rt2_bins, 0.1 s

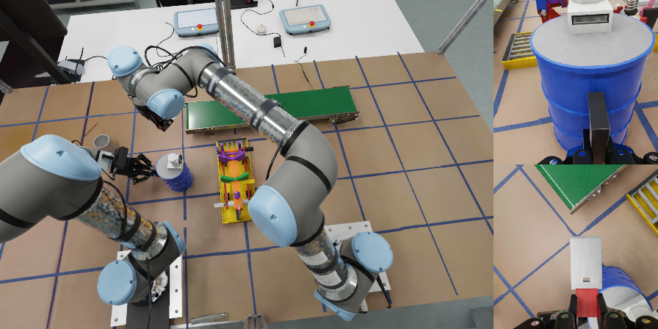R 490 248 281, 7 4 -100, -60 -79 -7, 19. L 406 330 82, -10 -84 -53, -99 13 -1, 13. Camera -36 -11 1019, 42 -3 -91, -11 -99 -2

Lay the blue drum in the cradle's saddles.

0 124 133 123 128 130 114 254 128 128 128 128 128 128 255
